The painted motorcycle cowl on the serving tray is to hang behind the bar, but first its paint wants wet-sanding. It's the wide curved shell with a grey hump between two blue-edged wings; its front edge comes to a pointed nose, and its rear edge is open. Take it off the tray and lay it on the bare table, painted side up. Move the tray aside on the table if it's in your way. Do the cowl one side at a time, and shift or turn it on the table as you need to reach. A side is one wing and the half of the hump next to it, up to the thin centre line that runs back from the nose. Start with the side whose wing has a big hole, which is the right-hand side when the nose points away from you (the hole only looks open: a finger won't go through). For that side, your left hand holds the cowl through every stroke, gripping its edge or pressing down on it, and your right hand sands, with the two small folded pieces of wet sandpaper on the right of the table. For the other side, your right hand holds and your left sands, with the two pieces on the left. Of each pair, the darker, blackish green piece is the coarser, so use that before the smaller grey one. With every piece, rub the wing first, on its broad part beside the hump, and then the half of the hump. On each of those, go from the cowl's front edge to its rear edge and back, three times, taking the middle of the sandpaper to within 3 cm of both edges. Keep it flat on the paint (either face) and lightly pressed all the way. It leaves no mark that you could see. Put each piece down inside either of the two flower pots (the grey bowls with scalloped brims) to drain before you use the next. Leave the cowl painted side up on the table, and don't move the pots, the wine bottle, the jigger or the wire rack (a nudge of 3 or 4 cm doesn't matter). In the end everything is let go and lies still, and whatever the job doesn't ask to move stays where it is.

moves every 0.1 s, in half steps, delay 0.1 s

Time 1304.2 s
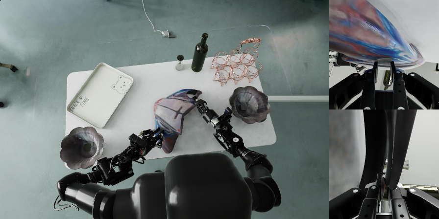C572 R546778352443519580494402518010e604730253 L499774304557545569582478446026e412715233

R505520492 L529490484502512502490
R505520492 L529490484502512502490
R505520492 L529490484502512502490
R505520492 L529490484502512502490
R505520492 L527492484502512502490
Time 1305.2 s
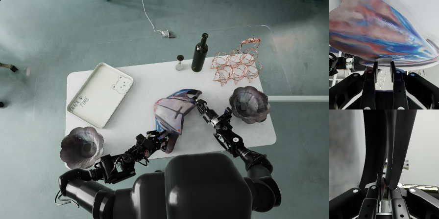C572 R546778352443519580494402518010e604730253 L507772299563547561574488433026e413715237

R505520492 L528494482502512502490
R505520492 L528494482504512502490
R505520492 L528494480504512504490
R503520492 L526496480502512504490e504494522
R503520492 L526496478502512504490e504494524
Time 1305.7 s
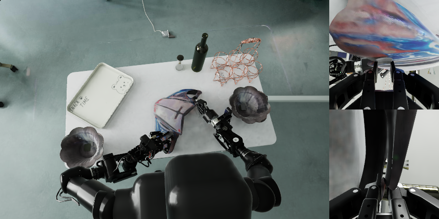C572 R546778352443519580494402518010e604730253 L511772297565549558569494427026e414715240

R505520492 L526496480504512504490
R503520492 L526496480504512504490
R503520492 L519496484502510502490
R505520492 L517498483505508506490
R503520492 L520500482509508515490
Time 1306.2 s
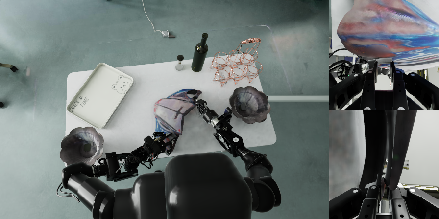C572 R546778352443519580494402518010e604730253 L514771295567550555564501423026e415714244

R503520492 L520500482509506513490e514504523
R505520492 L519500484504506504490e510500519
R503520492 L515502485
R503520492 L509502489
R503520492 L509502489
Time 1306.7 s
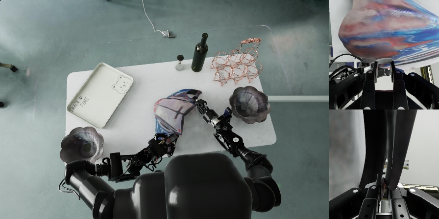C572 R546778352443519580494402518010e604730253 L516772294564552557562510422026e417715246

R503520492 L509502489
R503520492 L507502491
R503520492 L507502491
R503520492 L507502491
R503520492 L507502489
R503520492 L507502489
R503520492 L507502491
R503520492 L507502491
R503520492 L507502489
R503520492 L507502491
R503520492 L507502491
R503520492 L507502491
R503520492 L507504491
R503520492 L507504491
R503520492 L507504491
R503520492 L507504491
R503520492 L507504491
R503520492 L507504491
R503520492 L507504491
R503520492 L507504491
R503520492 L507504491
R503520492 L507504491
R503520492 L507504491
R503520492 L507504491
R503520492 L507504491
R503520492 L507504491
R503520492 L502502494500498502490
R503520492 L496500498502494502490
R503520492 L492502501498492498490
R503520492 L488502505497492494490
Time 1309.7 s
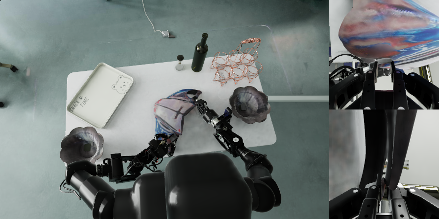C572 R546778352443519580493402518010e604730253 L515772294562551559564510424026e417716246

R503520492 L485502509495492494490
R503520492 L483502513495490494490
R503520492 L481502514497490494490
R503520492 L481502512497490494490
R503520492 L481502510497490494490
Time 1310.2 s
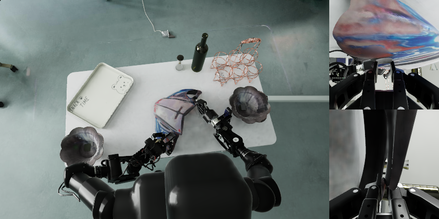C572 R546778352443519580493402518010e604730253 L512772296561550562570503428026e416715243

R503520492 L481502510497492494490
R503520492 L483502511496492496490
R503520492 L483504511498490496490
R503520492 L481504510499490494490
R503520492 L481504510497490494490
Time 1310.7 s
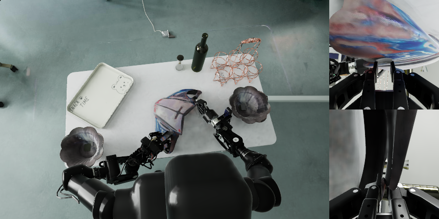C572 R546778352443519580493402518010e604730253 L509772299559548565575497434026e415715241

R505520492 L479504512496490496490
R505520492 L479504510496490496490
R503520492 L479506510498490496490e498506478
R503520492 L481506510498490496490e500508476
R503520492 L485506507496490496490
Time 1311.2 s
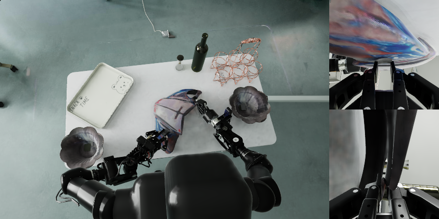C572 R546778352443519580493402518010e604730253 L504772302556547569580492441026e414716238

R503520492 L486506505496492496490
R503520492 L481506508498490496490
R503520492 L479506508498490496490
R503520492 L481506506496490496490
R503520492 L481506506497490494490
